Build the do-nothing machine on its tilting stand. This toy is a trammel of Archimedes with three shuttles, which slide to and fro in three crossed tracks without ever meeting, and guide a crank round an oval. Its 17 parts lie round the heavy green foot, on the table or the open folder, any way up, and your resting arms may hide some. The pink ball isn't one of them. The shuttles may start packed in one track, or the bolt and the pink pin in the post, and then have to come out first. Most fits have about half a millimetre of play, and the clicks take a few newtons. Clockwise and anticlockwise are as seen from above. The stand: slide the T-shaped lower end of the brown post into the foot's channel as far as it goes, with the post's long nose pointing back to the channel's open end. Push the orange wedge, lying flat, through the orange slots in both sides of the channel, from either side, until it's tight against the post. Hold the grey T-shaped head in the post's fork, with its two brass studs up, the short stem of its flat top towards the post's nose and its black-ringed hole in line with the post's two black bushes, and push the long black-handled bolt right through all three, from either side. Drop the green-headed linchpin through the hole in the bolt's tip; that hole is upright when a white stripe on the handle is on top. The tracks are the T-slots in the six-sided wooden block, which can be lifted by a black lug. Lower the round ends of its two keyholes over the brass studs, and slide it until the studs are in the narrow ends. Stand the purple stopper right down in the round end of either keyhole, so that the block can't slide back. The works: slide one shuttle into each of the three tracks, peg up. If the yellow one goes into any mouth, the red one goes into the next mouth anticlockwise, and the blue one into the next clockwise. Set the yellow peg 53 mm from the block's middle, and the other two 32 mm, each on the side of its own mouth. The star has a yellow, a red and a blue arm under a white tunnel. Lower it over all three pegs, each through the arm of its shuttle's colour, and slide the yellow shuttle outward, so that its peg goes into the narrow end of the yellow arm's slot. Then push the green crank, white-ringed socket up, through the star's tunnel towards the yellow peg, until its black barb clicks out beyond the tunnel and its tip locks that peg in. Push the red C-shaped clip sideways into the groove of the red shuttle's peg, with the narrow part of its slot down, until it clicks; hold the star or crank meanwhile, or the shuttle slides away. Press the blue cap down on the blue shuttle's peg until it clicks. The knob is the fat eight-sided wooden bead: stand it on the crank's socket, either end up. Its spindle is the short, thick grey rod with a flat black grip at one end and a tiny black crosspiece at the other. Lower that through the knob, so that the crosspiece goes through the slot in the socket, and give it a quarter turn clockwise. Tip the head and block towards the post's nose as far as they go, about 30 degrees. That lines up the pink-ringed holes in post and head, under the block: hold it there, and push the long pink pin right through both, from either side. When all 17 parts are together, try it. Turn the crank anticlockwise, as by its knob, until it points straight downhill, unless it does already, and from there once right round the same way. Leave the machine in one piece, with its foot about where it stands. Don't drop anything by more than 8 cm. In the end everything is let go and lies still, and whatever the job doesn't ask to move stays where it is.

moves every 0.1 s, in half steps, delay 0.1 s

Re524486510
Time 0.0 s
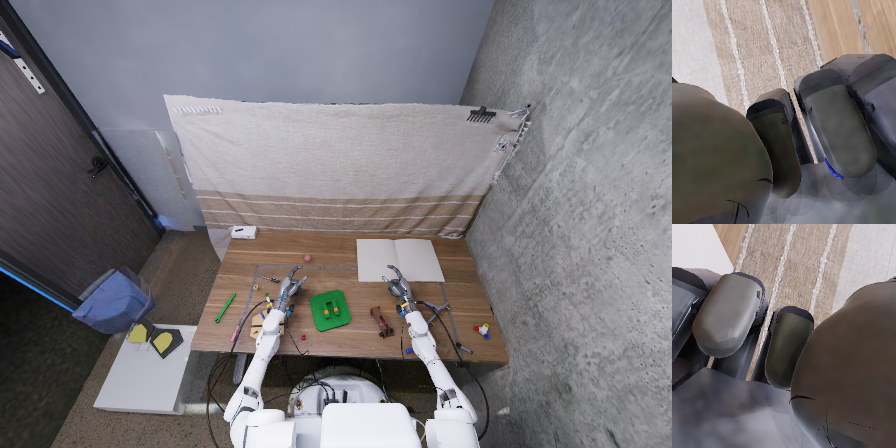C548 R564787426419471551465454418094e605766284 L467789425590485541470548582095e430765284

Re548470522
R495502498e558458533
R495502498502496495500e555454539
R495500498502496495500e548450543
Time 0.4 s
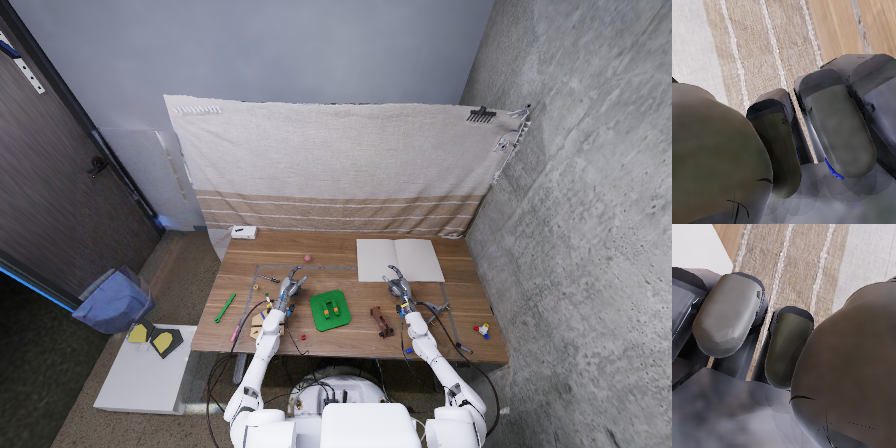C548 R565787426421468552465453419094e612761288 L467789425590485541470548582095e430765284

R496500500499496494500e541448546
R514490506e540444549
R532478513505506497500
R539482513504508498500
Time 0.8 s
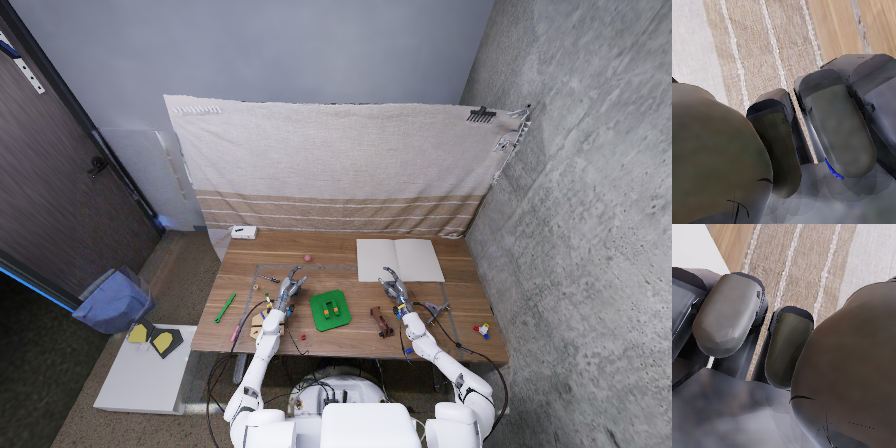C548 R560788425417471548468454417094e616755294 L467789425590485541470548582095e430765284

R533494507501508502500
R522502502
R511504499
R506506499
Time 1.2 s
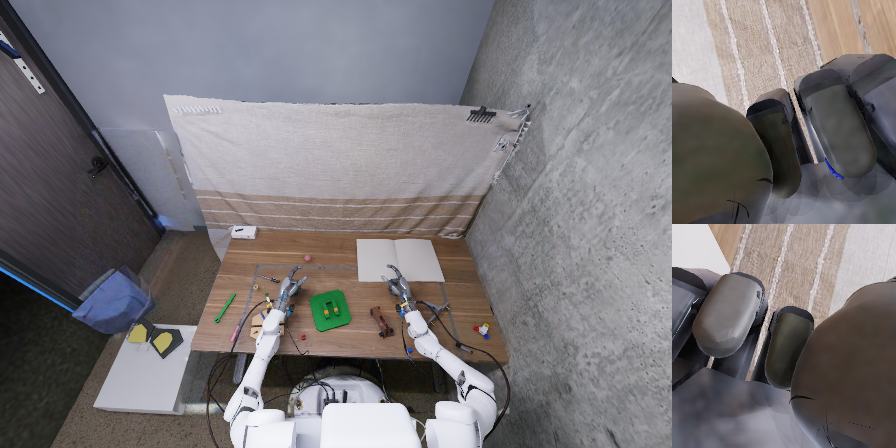C548 R564786426419470551465455418094e618753295 L467789425590485541470548582095e430765284

R504506498
hold
hold
R503502494502494490464
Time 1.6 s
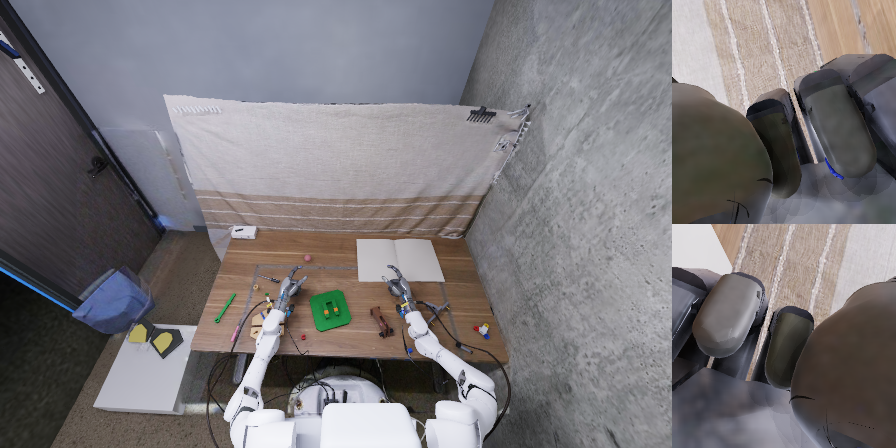C548 R564787426419470551465454418094e619752296 L467789425590485541470548582095e430765284

R504502486503488480464
R509504484505484470487
R509504484507484467500
R511502483509484466500
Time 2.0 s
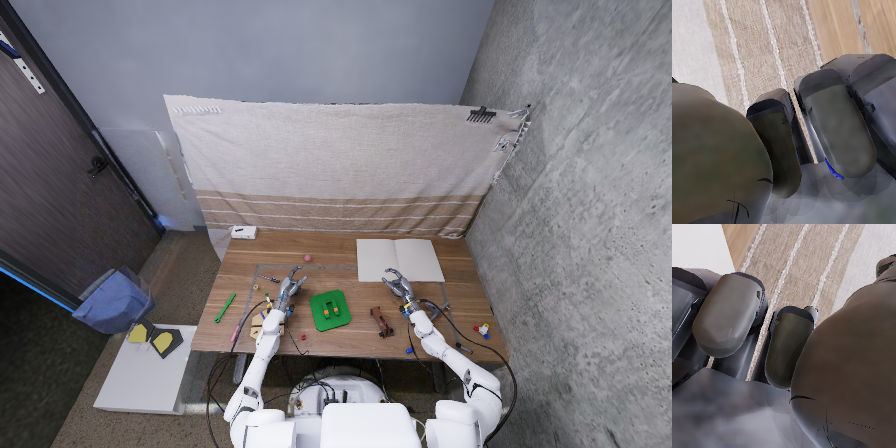C548 R564788423410484541466464413056e622748296 L467789425590485541470548582095e430765284

R511504483509484466500
R513504482510484463500
R513504482510484463500
R513502482511484465500
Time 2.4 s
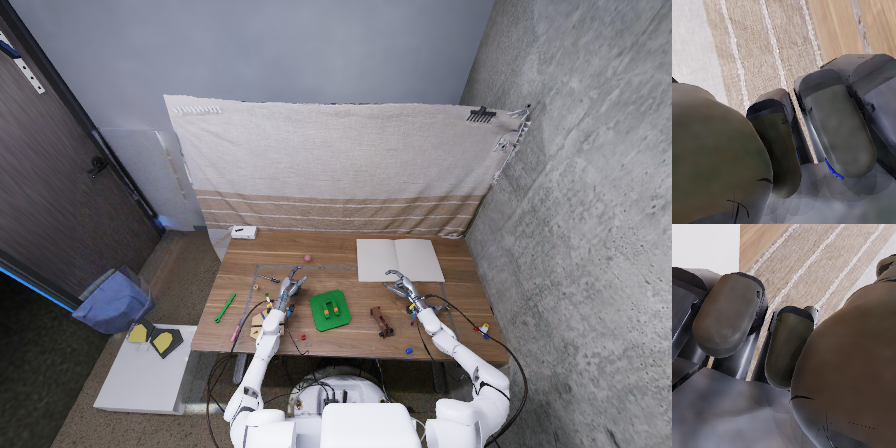C548 R566789418405506530470479407056e627743296 L467789425590485541470548582095e430765284

R511502483513484466500
R511500483513486466500
R511500483514488467500
R511500483516486466500
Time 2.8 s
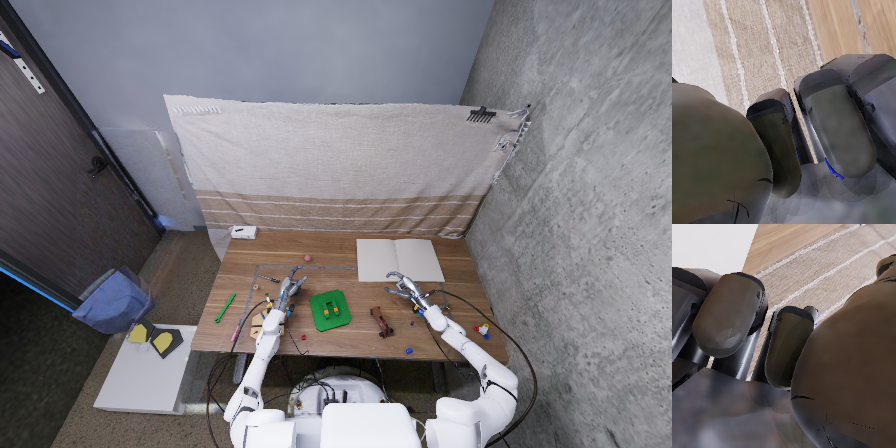C548 R567790414406527521477495403056e631738295 L467789425590485541470548582095e430765284

R508502482516486466500
R509498484516488466500
R509498484517488468500
R509496484520486469500
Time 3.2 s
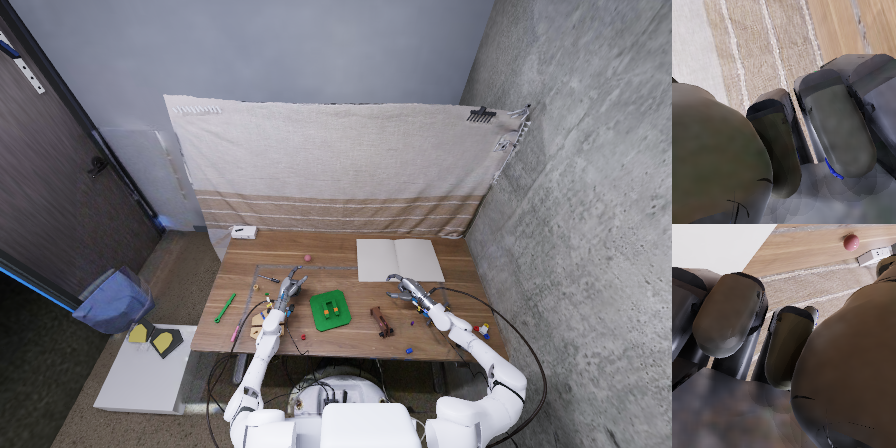C548 R568792410413548516488511401056e634733294 L467789425590485541470548582095e430765284

R509496484520486469500
R509496484520486469500
R509496484520486469500
R509498484521486471500
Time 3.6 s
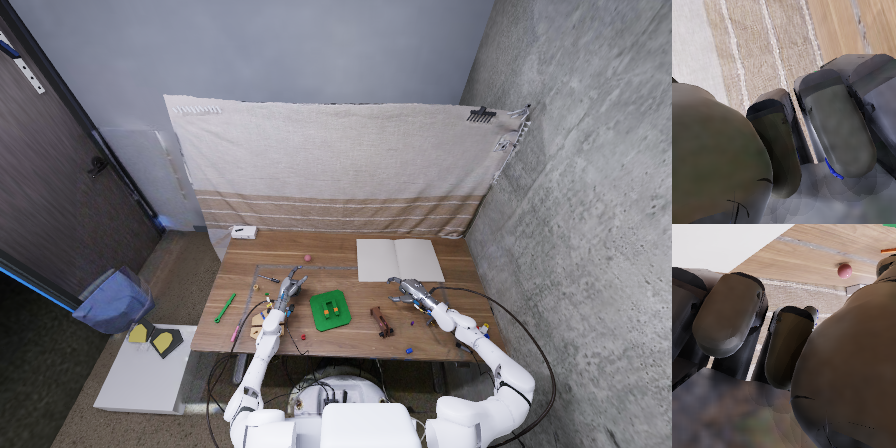C548 R570793406425564515503525403056e637729293 L467789425590485541470548582095e430765284

R508496485523486472500
R507498483523486472500
R506498481523486472500
R508502480522486473500
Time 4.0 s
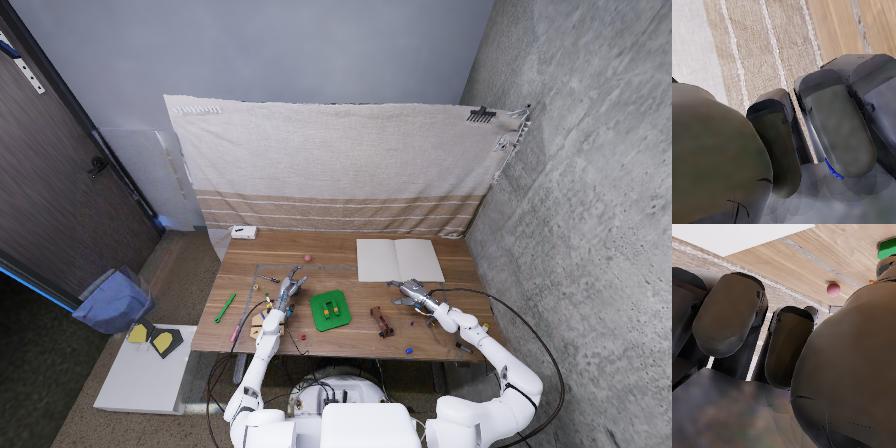C548 R571793402438576519520539410056e639725290 L467789425590485541470548582095e430765284

R508502480522484473500
R508502480523484474500
R506500481524484473500e508496480
R505502479524482473500e506498481
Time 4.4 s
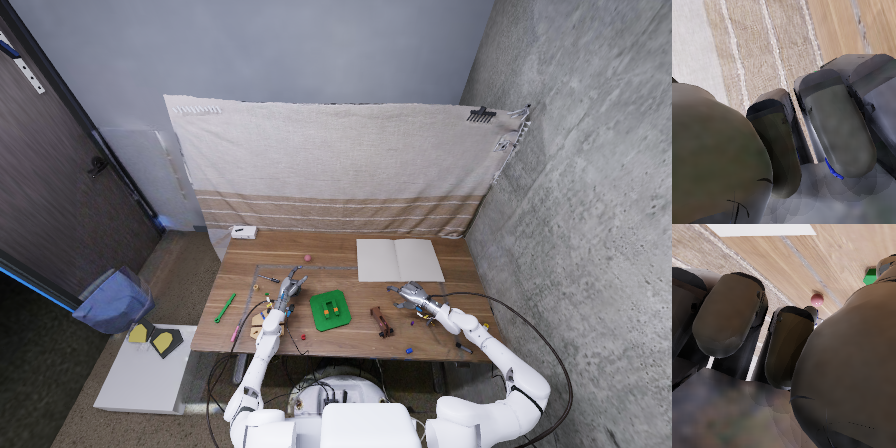C548 R573794398452584526539547421056e641722288 L467789425590485541470548582095e430765284

R503504476524482476500
R505508475522480477500
R506506477522480477500
R508502480524480478500
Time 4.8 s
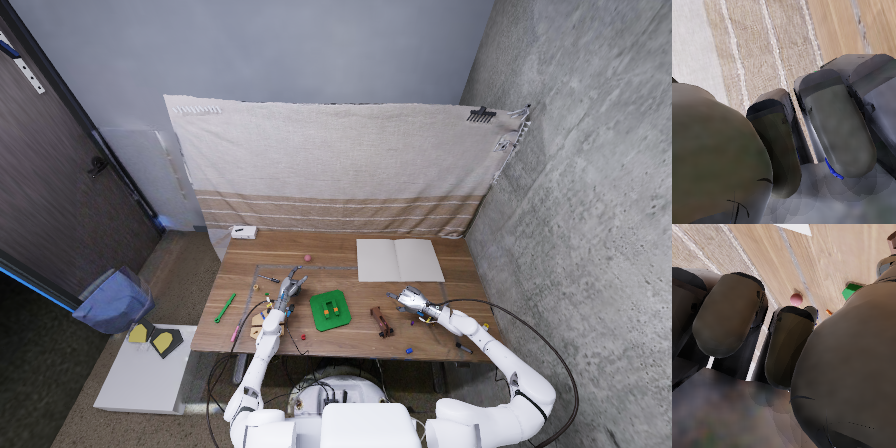C548 R573795394463586535558551437056e642721285 L467789425590485541470548582095e430765284

R507502478524480478500
R507504478523478479500
R505504479523478479500
R506504481523478479500
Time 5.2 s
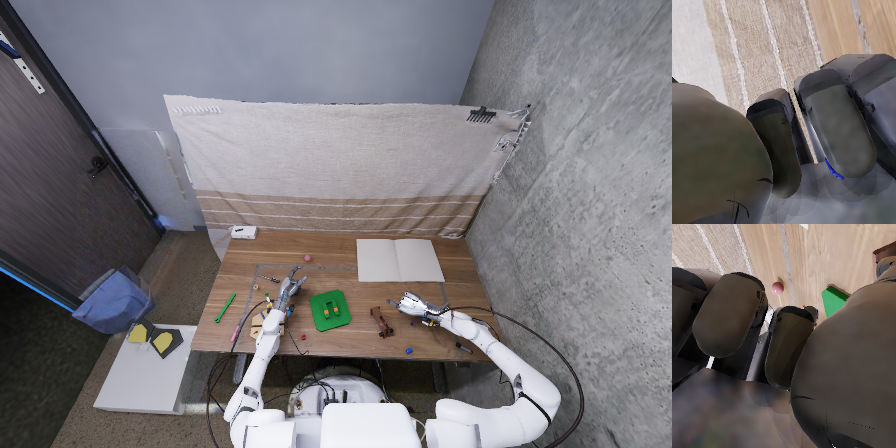C548 R575796390470584545575549456056e643719283 L467789425590485541470548582095e430765284

R505504479523476479500
R505504479523476479500
R505502479524476481500
R505502479522474482500e501504488
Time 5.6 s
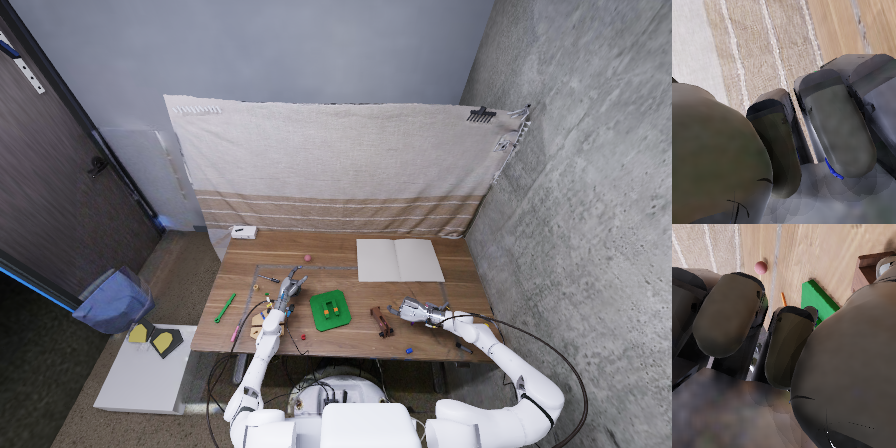C548 R576797385474580554588542479056e644718282 L467789425590485541470548582095e430765284

R507504478519474481500e499506489
R505506479519474481500
R503510476519472481500
R503506480518472483500
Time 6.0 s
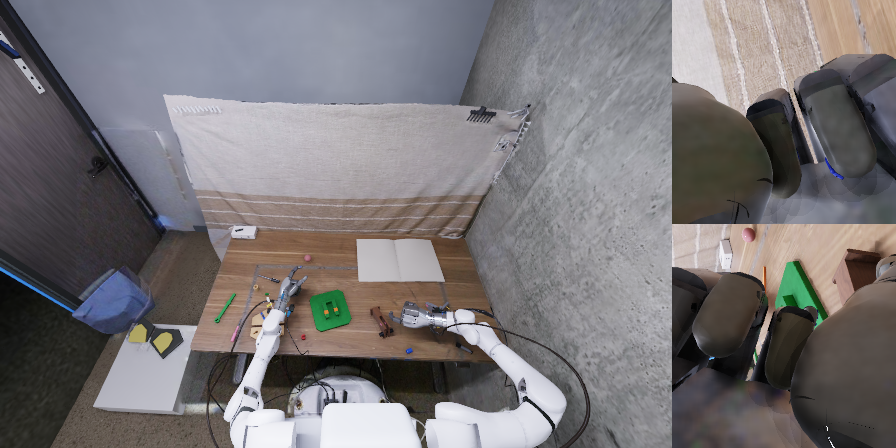C548 R577798381475576560596529503056e644717280 L467789425590485541470548582095e430765284

R504502482518474483500
R502500492510484490500
R501498493509486491500
R502500492510482490500
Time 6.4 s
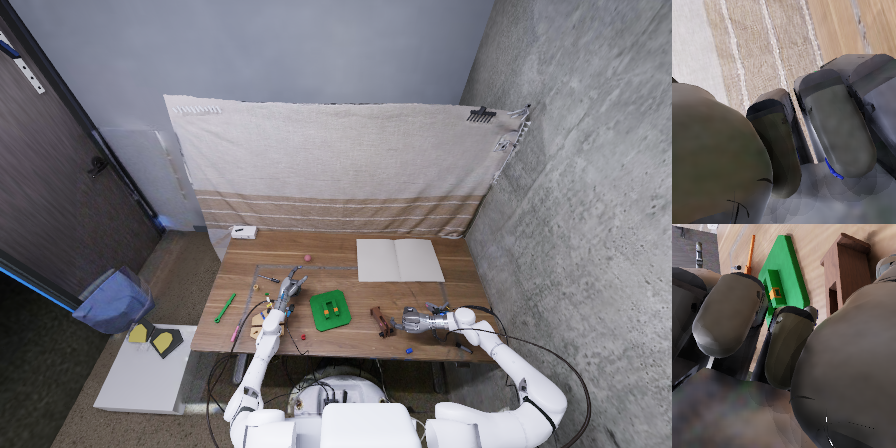C548 R578799377473573563596519519056e644717280 L467789425590485541470548582095e430765284

R502498490512480489500
R502498492512480489500
R500498491512480489500
R500498496508488494500
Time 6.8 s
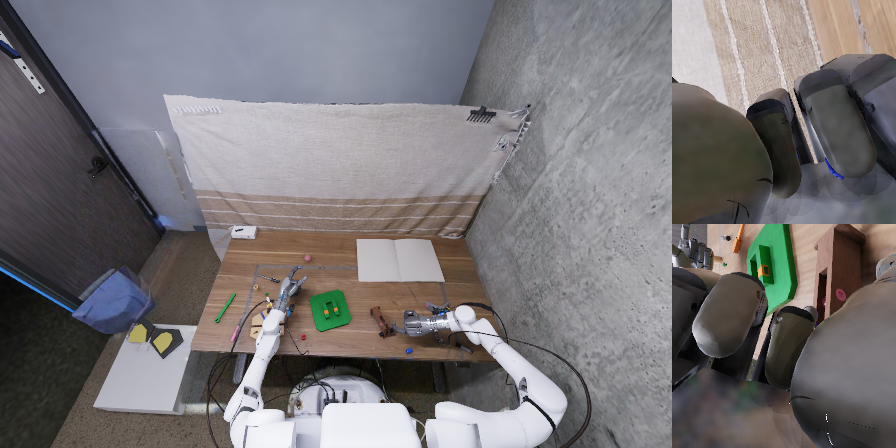C548 R579800375470570564593508535056e644717281 L467789425590485541470548582095e430765284

R496496500
R496496502
R496496502
hold
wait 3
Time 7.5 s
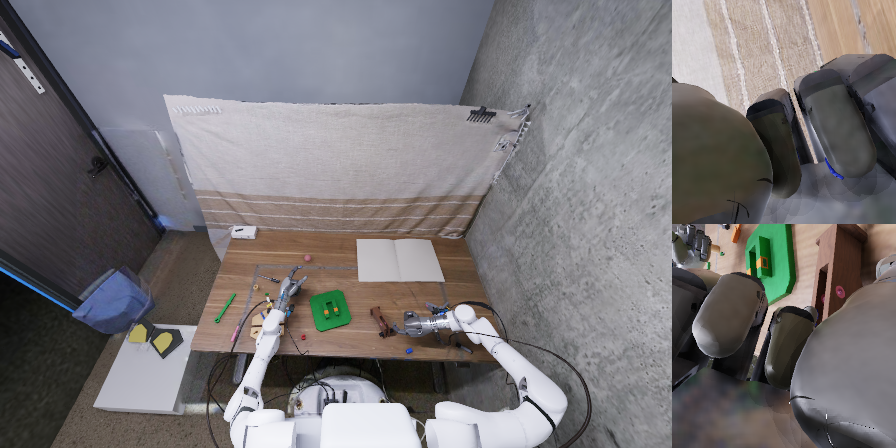C548 R579799375469570565593507536056e644717281 L467789425590485541470548582095e430765284

hold
R482512496497500499491
R464522492495500498491
R449526489493500499500
R446528488492500498500
R449528489492500498500
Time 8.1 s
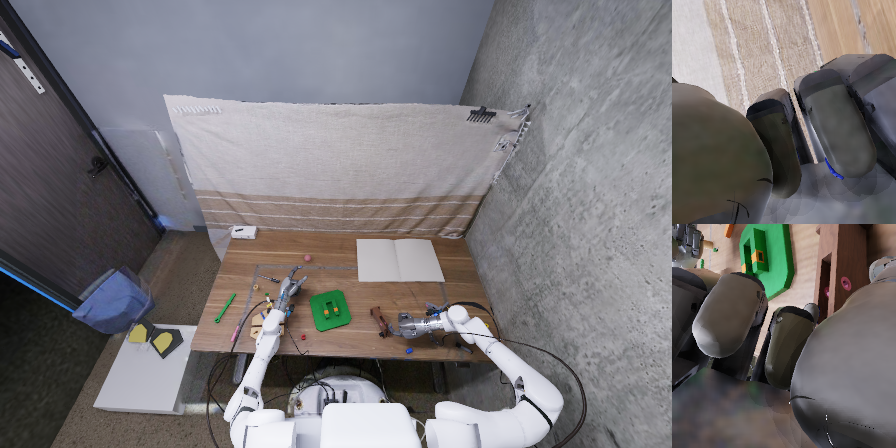C548 R572804373471573562593507535049e643720282 L467789425590485541470548582095e430765284

R448526491493500499500
R456528498
R466532504496500500500
R480522504
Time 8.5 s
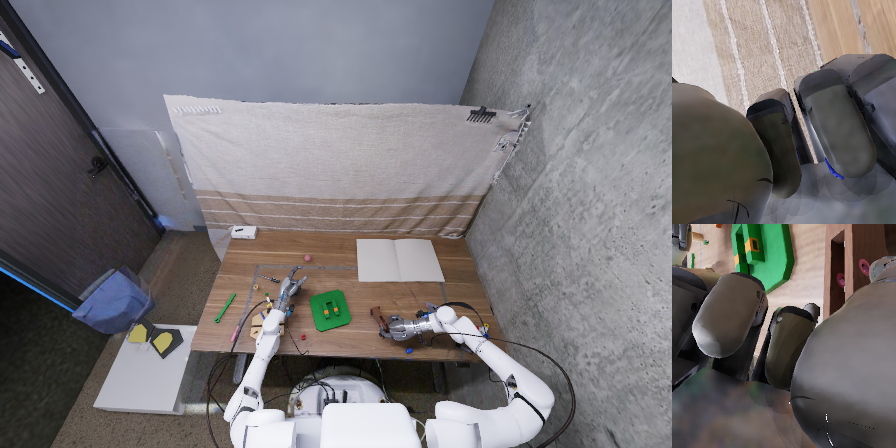C548 R564810372472576559593507535049e641725285 L467789425590485541470548582095e430765284

R487516509
R493518513
R492520511
R492512506
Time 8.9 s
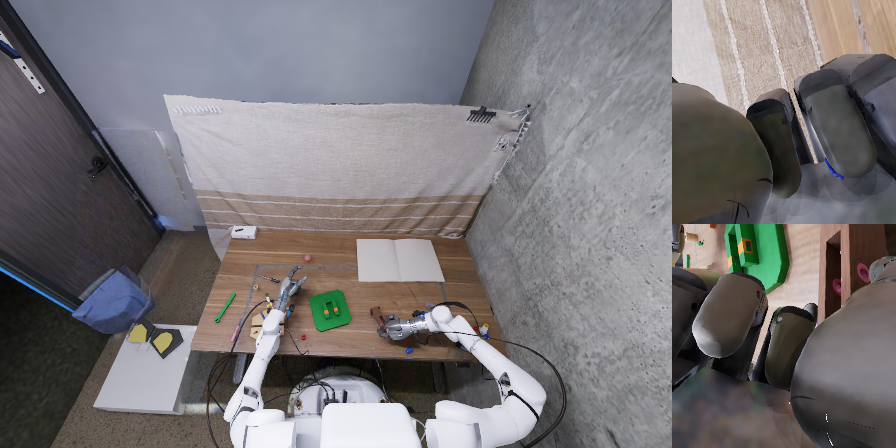C548 R562813375472576559593507535049e639728287 L467789425590485541470548582095e430765284

R494510506
R495512507
R495514507
R495510503
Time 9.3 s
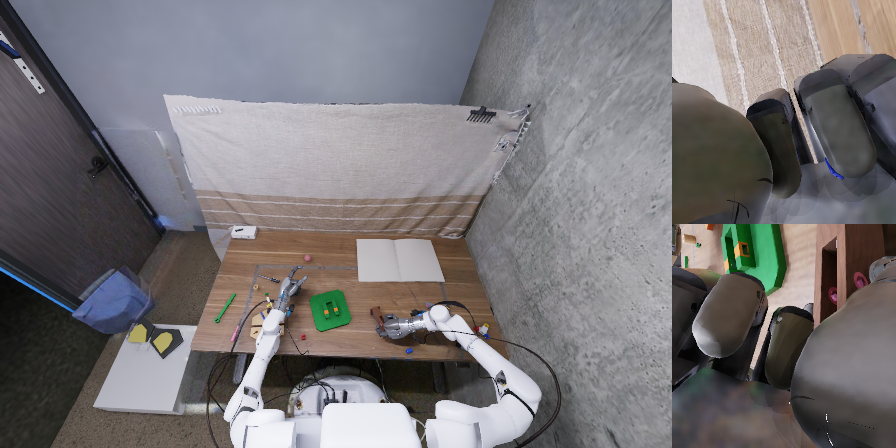C548 R561814376472576559593507535049e637731288 L467789425590485541470548582095e430765284

R495510503
R496510505
R496508502
hold
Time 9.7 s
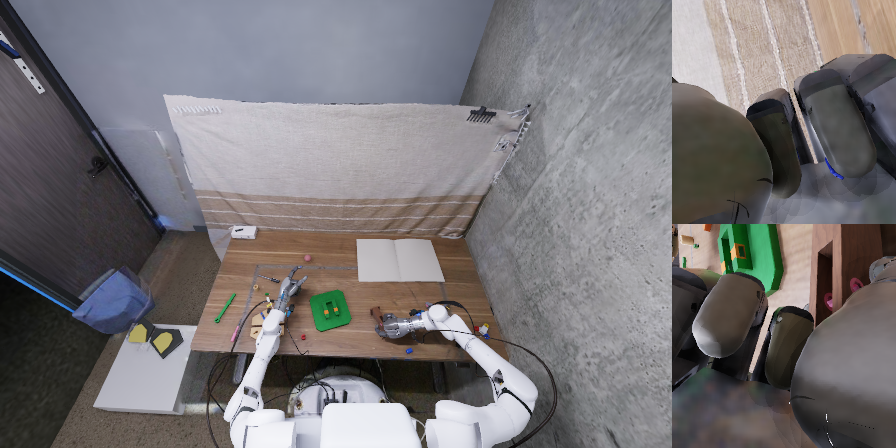C548 R561816377472576559593508535049e636732289 L467789425590485541470548582095e430765284

hold
hold
R499502498500500500460
R499502498500500500460
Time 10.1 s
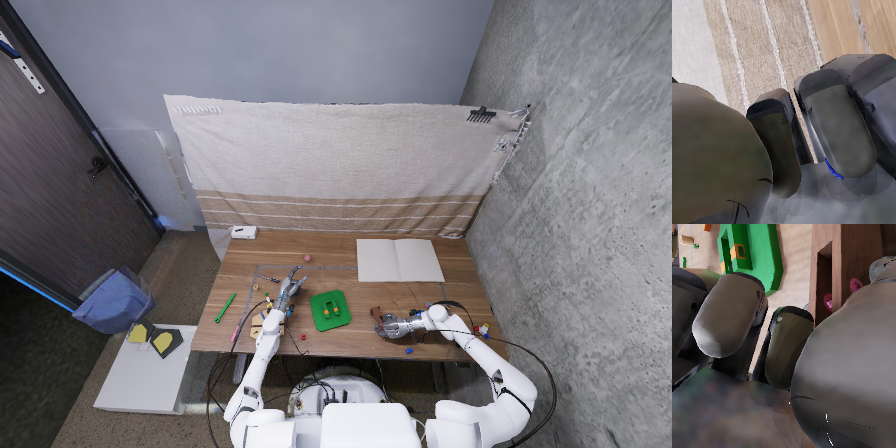C548 R560816377472576559593508535027e636732289 L467789425590485541470548582095e430765284

R500500500500500500476
R500500500500500500476
R500500500500500500476
hold
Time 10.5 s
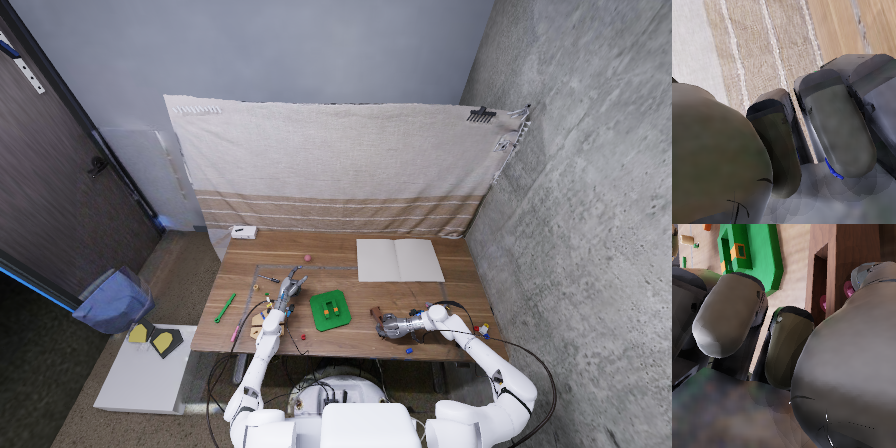C548 R560816377472576559593508535028e637731289 L467789425590485541470548582095e430765284

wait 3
R500478500
R500454500
R503440505499502498490
R505440509497504499490
R500456509487510500490
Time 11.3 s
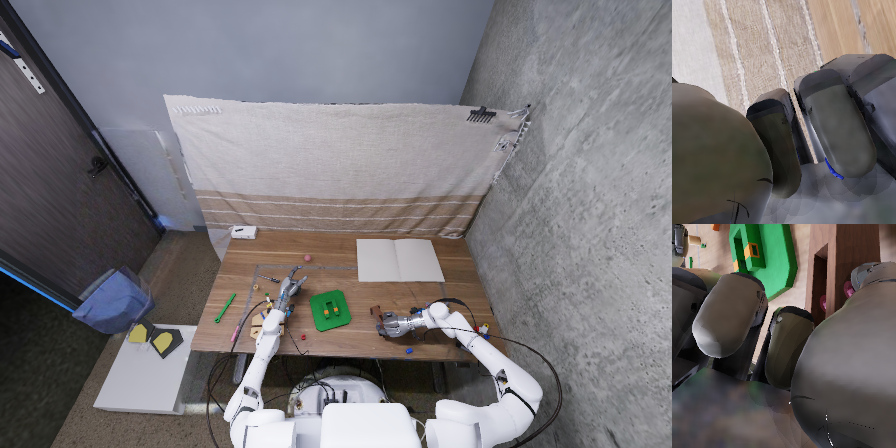C548 R560808376472578557594509534028e638728290 L467789425590485541470548582095e430765284

R498470510480514501490
R492476511476518502490
R488478511472520503490
R489480513471520504490
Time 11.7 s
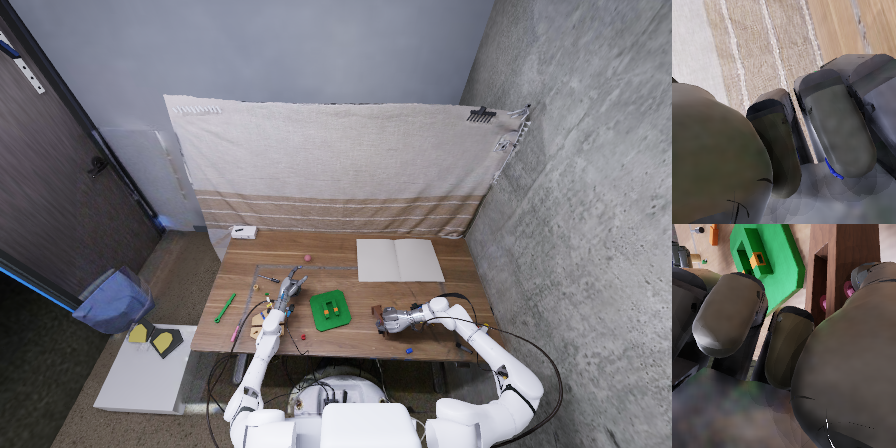C548 R559804376477587544597515519028e637727293 L467789425590485541470548582095e430765284

R490480515471522504490
R490480515471522504490
R489480513471520504490
R489482513471520504490
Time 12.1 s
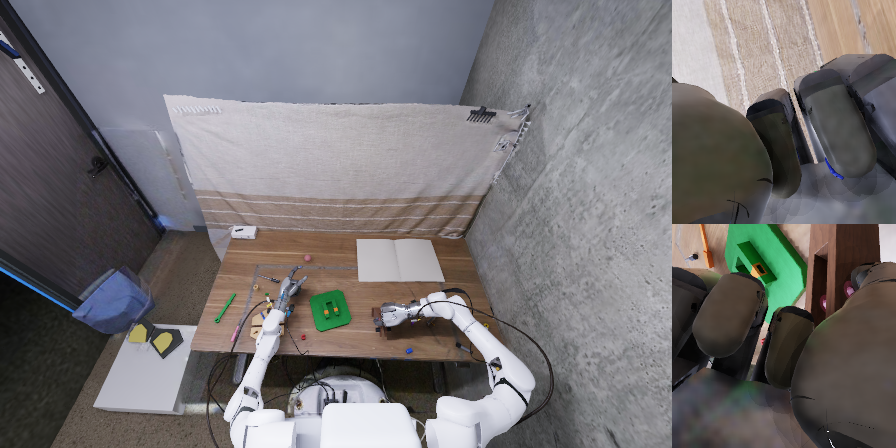C548 R557802376480595525598520500028e634728298 L467789425590485541470548582095e430765284

R488480516471522504490
R488482516470522503490e480496538
R489482513470520503490e480492538
R490484512470520503490
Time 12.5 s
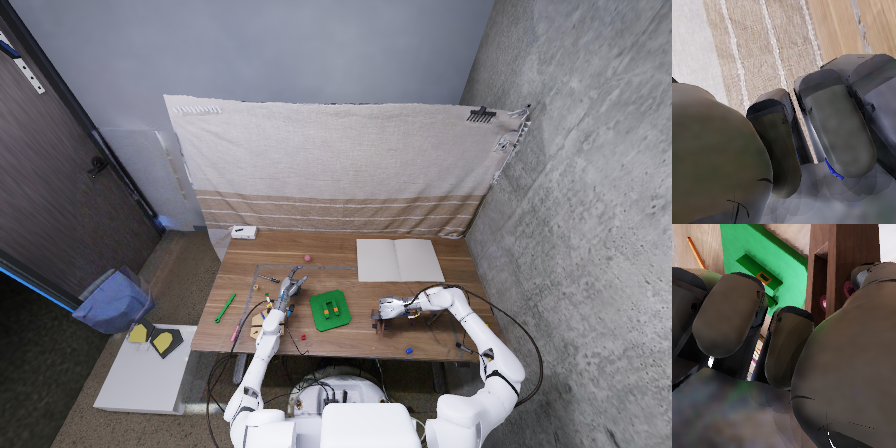C548 R555800377480598506596520480028e630729305 L467789425590485541470548582095e430765284

R490484512471522504490
R490486510471520504490
R491488509470520503490
R490486510468522504490e485480531
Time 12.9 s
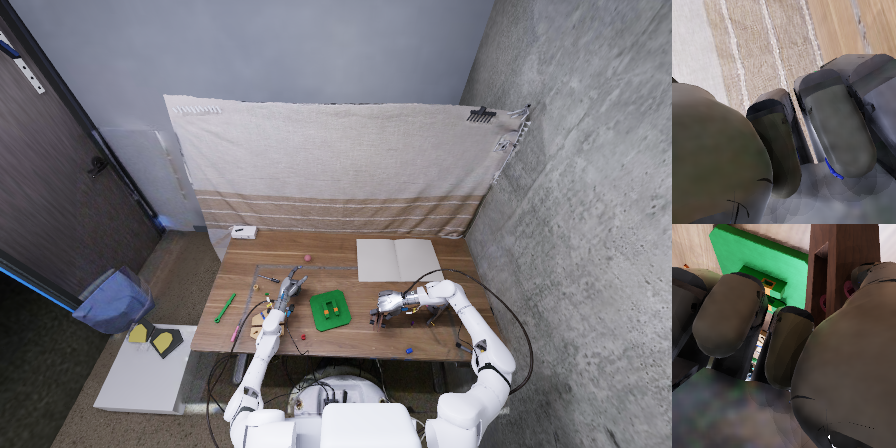C548 R553798378477597487591516462028e626728311 L467789425590485541470548582095e430765284

R490488507468522504490e488474529
R500494509470520500490
R500492509470520500490
R496496505473516501490
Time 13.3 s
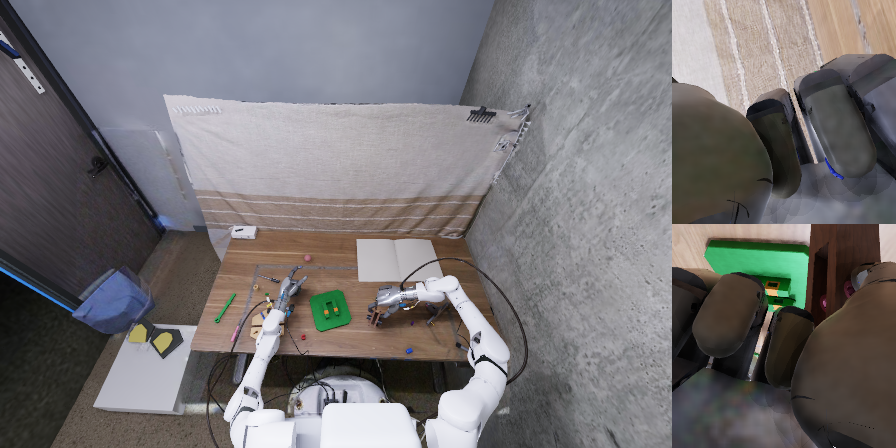C548 R550795379471591469583508445028e623726316 L467789425590485541470548582095e430765284

R497504504478514501490
R499516503487508500490
R499524503e490494512
R496518500e494492510
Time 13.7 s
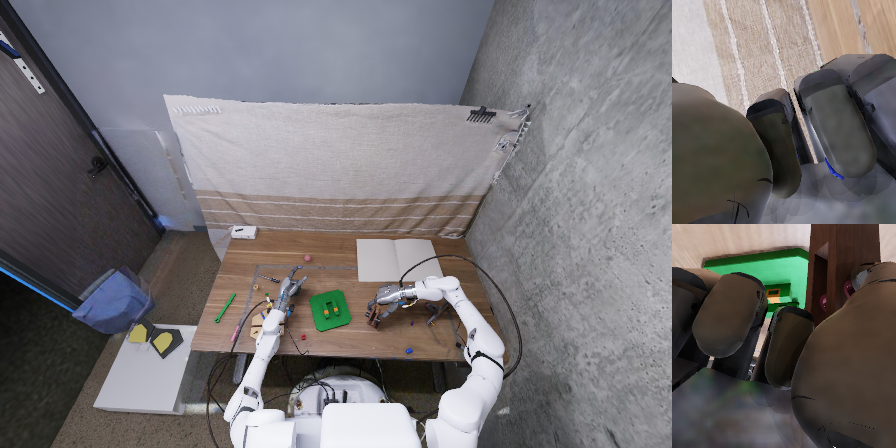C548 R550798379469587462580502440028e620725318 L467789425590485541470548582095e430765284

R496512502
R500510504
R497510504
R496510500
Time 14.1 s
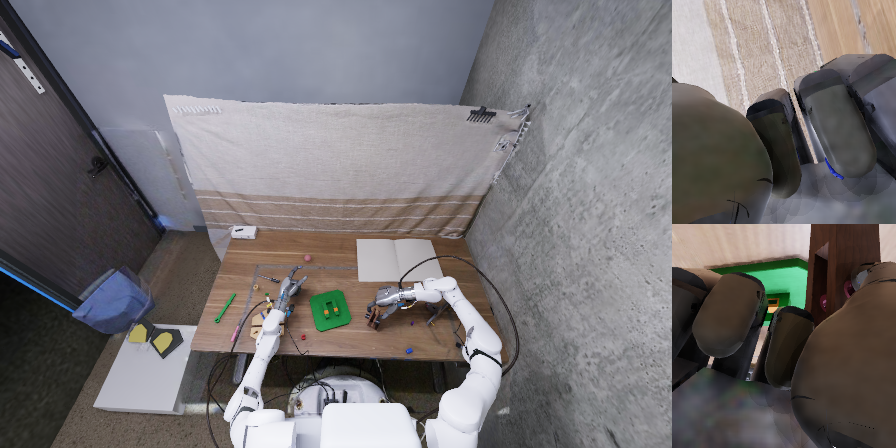C548 R551801380469587462580502440028e619725319 L467789425590485541470548582095e430765284

R496510500
R496508500
R496502502e500492504
R496496502e502490504
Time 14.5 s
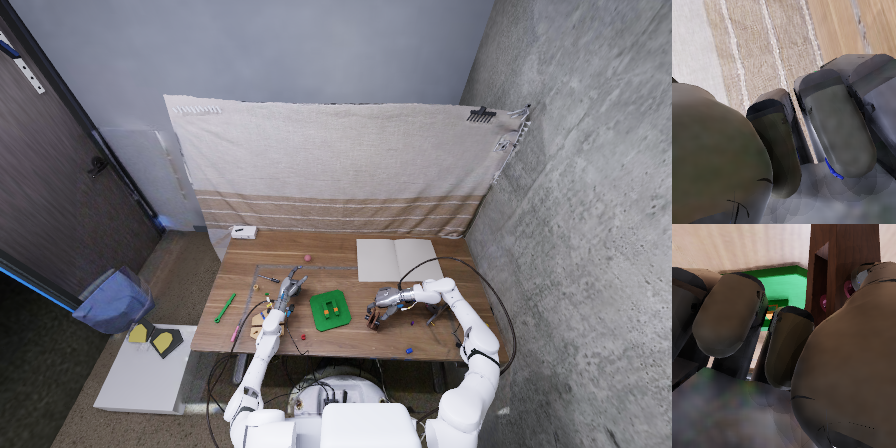C548 R550804379468587462580502440027e618726320 L467789425590485541470548582095e430765284

R501496502
R502496504
R501496502
hold
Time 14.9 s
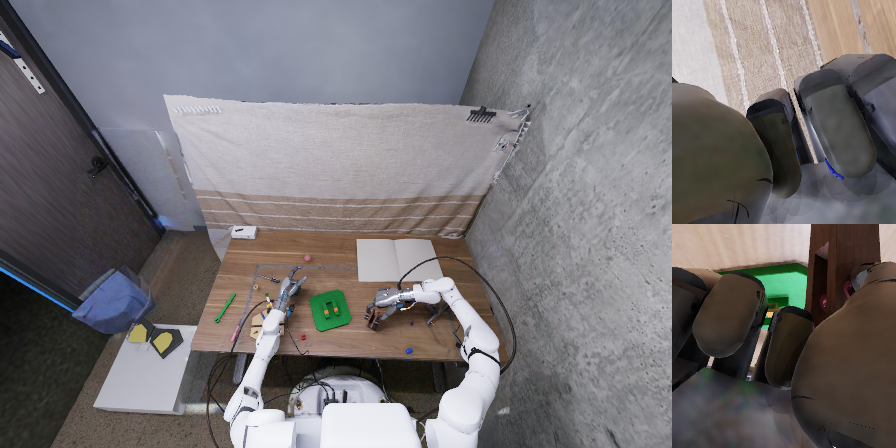C548 R550803380469587462580502440028e618725320 L467789425590485541470548582095e430765284

hold
hold
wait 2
R500508500
R500516500499500503490
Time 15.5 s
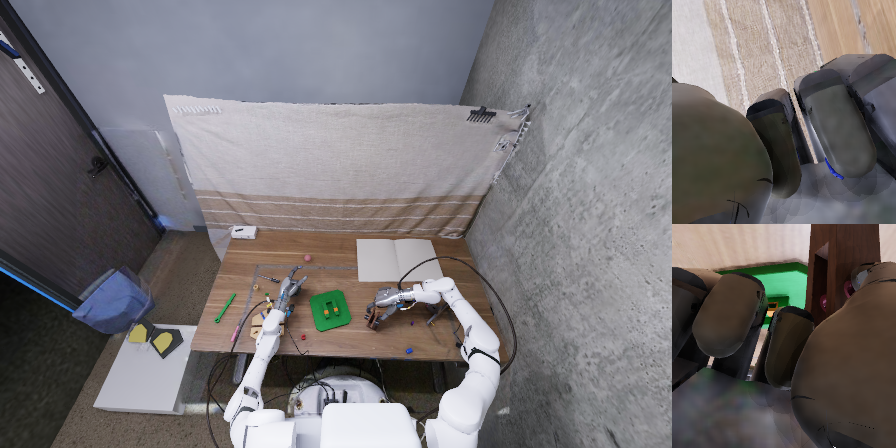C548 R550803380469587462580503440027e618725321 L467789425590485541470548582095e430765284

R497518499
R493516499500500504490
R495514498
R496510497e498494505
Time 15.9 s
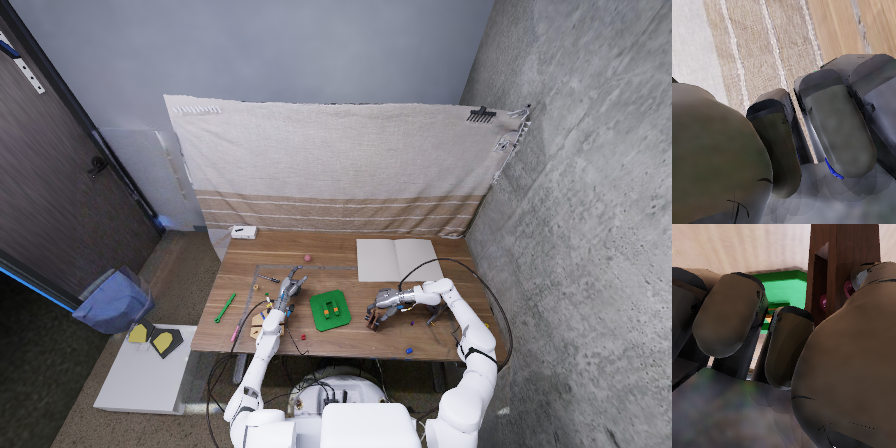C548 R551807380467587463580504440027e616726321 L467789425590485541470548582095e430765284

R495508498e498490505
R500510500
R500506500
R500506500
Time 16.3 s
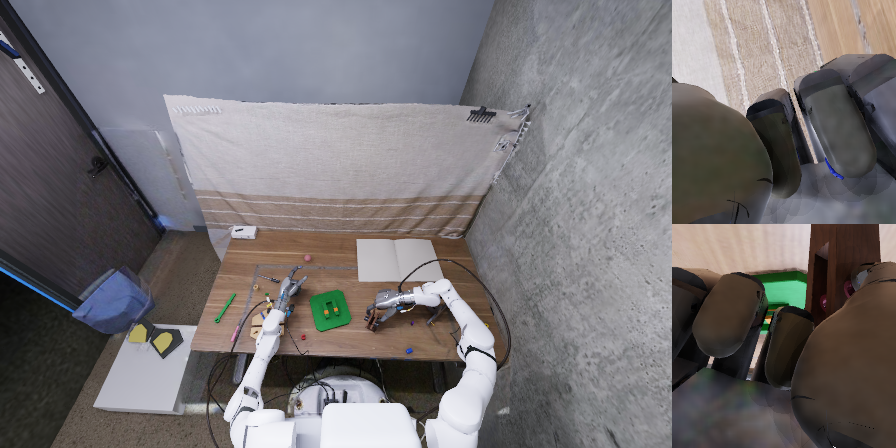C548 R550808380466586462580505440027e615726322 L467789425590485541470548582095e430765284

R499506498
R499506498
R499506498
R501506497
R501506497
R502504499
R502504499
R501504497
R501504497
R502504499
R502504499
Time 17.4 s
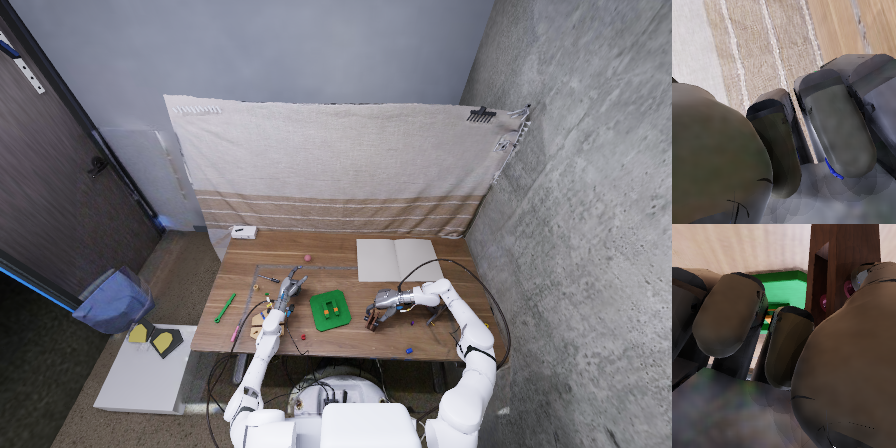C548 R550808380466586463580505440027e615726322 L467789425590485541470548582095e430765284

R502504499500500500523
R501504497500500500523
R501504497499500498518
hold
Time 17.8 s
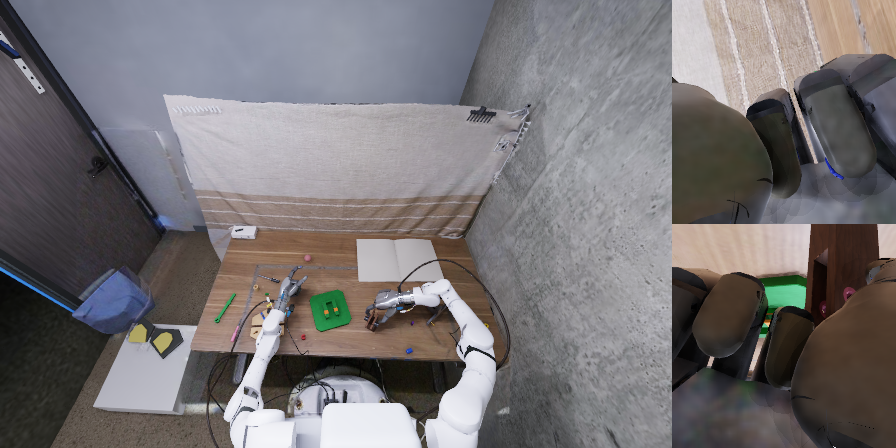C548 R550809379467587462580504440045e615726322 L467789425590485541470548582095e430765284

R501496502
R501496502
R499496503
R496496502
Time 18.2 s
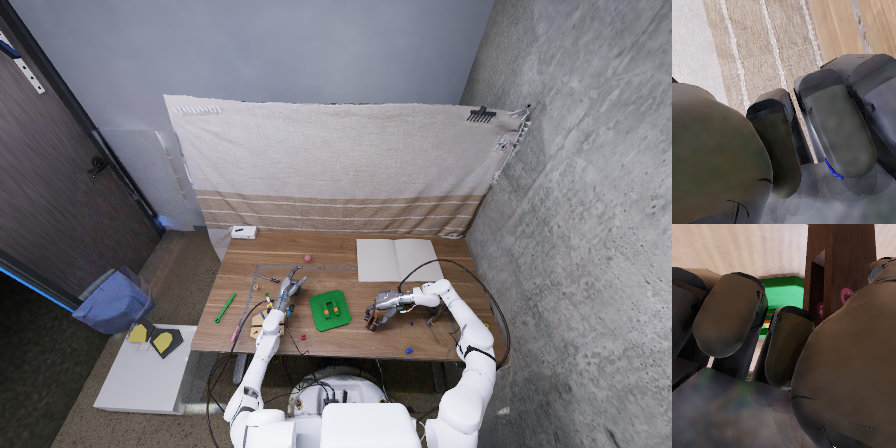C548 R550809379467586462580504440045e615726322 L467789425590485541470548582095e430765284

hold
hold
hold
Le476484510
Le455466522
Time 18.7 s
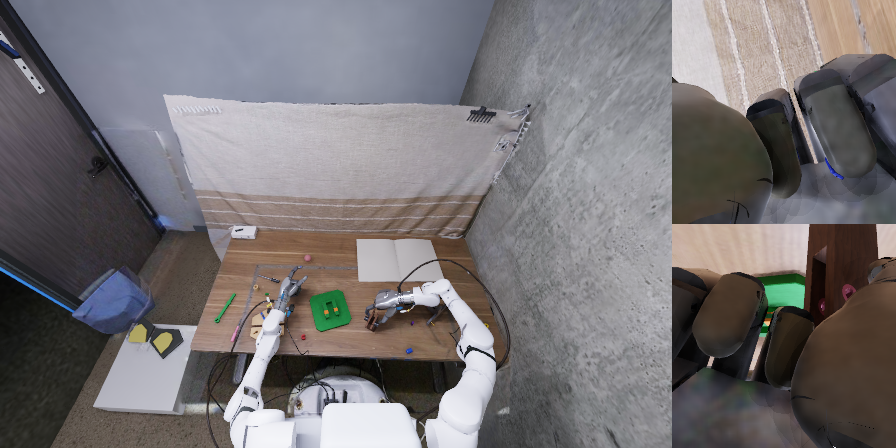C548 R550808380467586462580504440045e615726322 L466789425589484542470549582095e428764285

L506504499e449456532
L508504498e453452539
L496504497e453444543
L478502501e454436550
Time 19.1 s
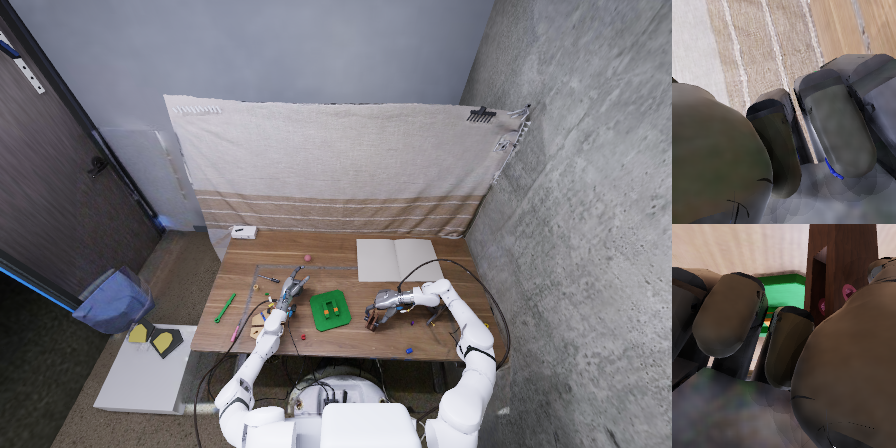C548 R550808380467586462580504440045e615726322 L471789424591484539472548583095e422758290

L470504503498494501500e461442546
L467508502498494501500
L460510501498492501500
L452510503497490499500e475466520
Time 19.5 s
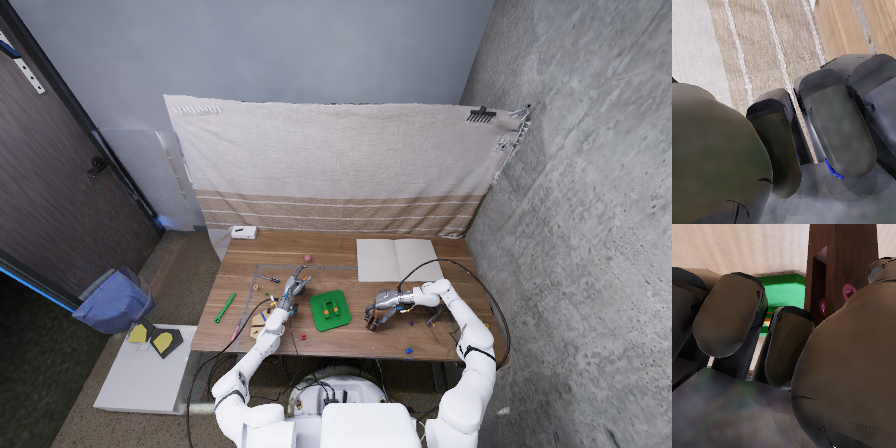C548 R550808380467586462580504440045e615726322 L473788424592485537474547584095e420754294

L452508503497490499500e474466519
L454508502496490502500
L449510502496490502500
L447510503497490499500
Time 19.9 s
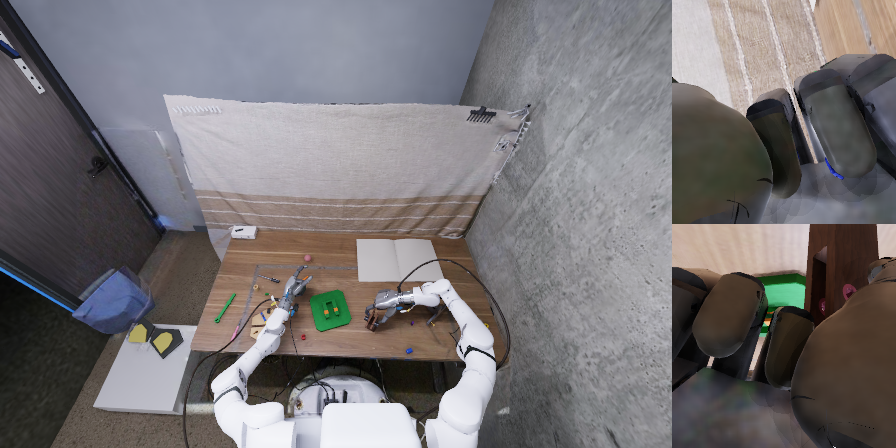C548 R550808380467586462580504440045e615726322 L472788424591485538473548584095e418752295

L462508502498492501500
L481510499
L492504498
L493502499
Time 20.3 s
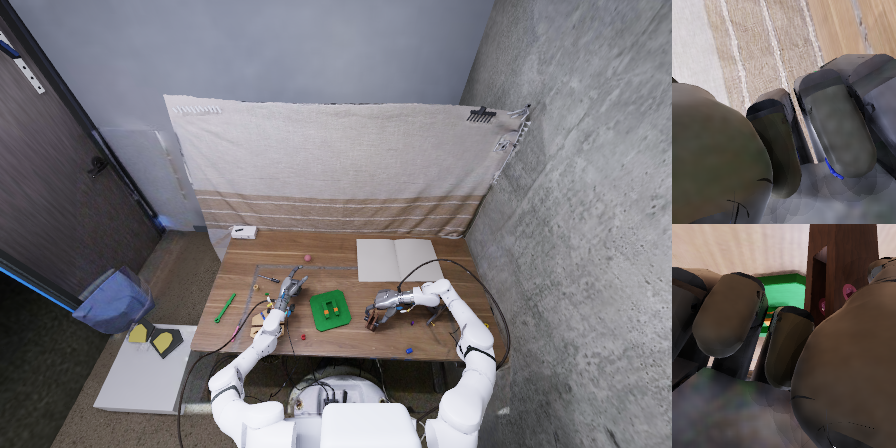C548 R550808380467586462580504440045e615726322 L468789424590485541470548583095e417751296

L496500500
hold
hold
R506480506 L514482501507504505500
